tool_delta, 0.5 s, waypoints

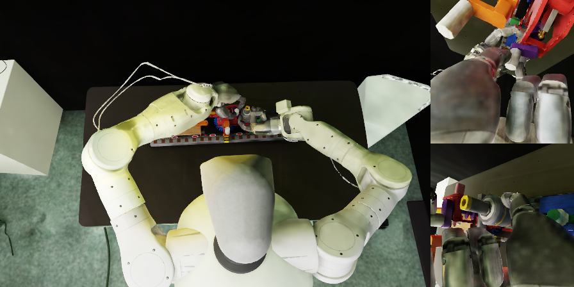R 106 1140 510, -54 35 77, 82 0 57, 40, tips -35 -72 201, -32 -121 202, -15 -76 99, 4 -80 92, 22 -87 79. L 62 1078 485, 30 94 -17, 49 0 87, 14, tips -31 92 191, -30 114 191, -12 79 97, 5 80 91, 24 86 80. Camera 1301, -1 95 32, 100 1 0

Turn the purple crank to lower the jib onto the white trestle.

R500500500500500500488t500501500i500500500m500500500r500500500 L506496498500500500489t500500500i500500500m500500500
